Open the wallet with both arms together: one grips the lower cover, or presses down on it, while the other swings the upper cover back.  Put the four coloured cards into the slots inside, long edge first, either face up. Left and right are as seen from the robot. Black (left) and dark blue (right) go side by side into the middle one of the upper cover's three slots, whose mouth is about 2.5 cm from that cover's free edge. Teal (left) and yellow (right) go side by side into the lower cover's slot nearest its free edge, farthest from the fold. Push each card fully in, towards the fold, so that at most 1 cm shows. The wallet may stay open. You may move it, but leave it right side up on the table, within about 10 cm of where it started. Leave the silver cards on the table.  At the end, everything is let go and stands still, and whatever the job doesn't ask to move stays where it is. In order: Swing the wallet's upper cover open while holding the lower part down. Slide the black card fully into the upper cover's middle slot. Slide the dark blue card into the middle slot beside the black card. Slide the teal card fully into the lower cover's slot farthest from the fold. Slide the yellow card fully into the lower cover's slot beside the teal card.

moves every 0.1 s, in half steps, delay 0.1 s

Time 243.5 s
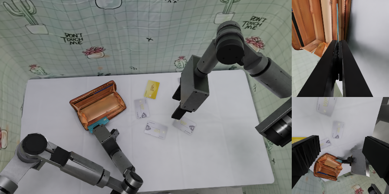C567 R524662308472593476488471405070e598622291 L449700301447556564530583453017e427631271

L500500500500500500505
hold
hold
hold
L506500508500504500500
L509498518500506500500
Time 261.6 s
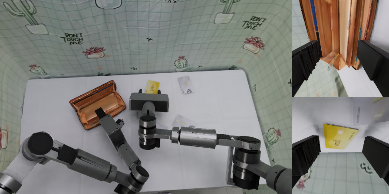C567 R503703341504576565400500506070e568641271 L454692311448546572522589459060e432627271

R500504500
R500504500
R500504500
R500504500
hold
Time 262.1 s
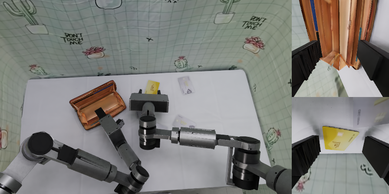C567 R503704341504576565400500506070e567641271 L454692311448546572522589459060e432627271

hold
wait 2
R500506500
R500514500
R502510498
hold
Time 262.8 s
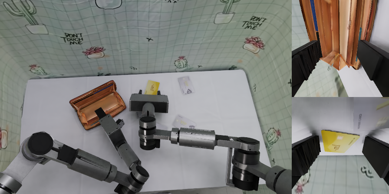C567 R503706341504576565400500506070e567642270 L454692311448546572522589459060e432627271

R500500500500500500495
R500500500500500500495
R500500500500500500491
R500500500500500500491
R500500500500500500491
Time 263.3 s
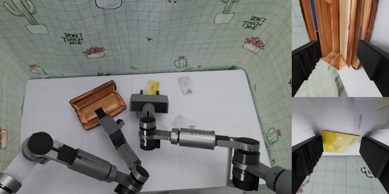C567 R503706341504576565400500506058e567642270 L454692311448546572522589459060e432627271

R500500500500500500491
R498500500500500500491
R500500500500500500495
R500500500500500500495
R500488500500500500495
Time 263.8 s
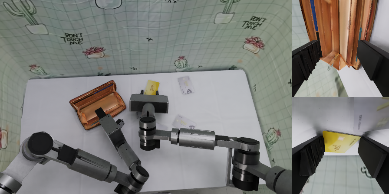C567 R503706341504576565400500506055e567642270 L454692311448546572522589459060e432627271

R500476500500500500505
R498472500
R500472502
R500474502
R500472500
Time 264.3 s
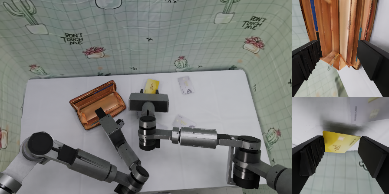C567 R502701340504576565400500506055e568641271 L454692311448546572522589459060e432627271

R498472500
R498480502
R498490500
hold
hold
